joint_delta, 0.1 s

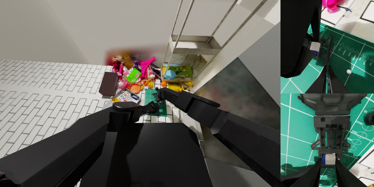R joints -36 11 66 -34 -54 -7 56, 547 -165 31, -5 -2 -100, 30 -95 1, 27. L joints 33 11 -106 23 49 4 4, 499 -138 19, 44 -56 -70, -87 -46 -18, 3. Torso joints 328. Base. Camera 218 26 753, 50 0 -87, 0 -100 0

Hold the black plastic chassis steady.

R500495500514500508493494 L500500500500500500500497 B500500500
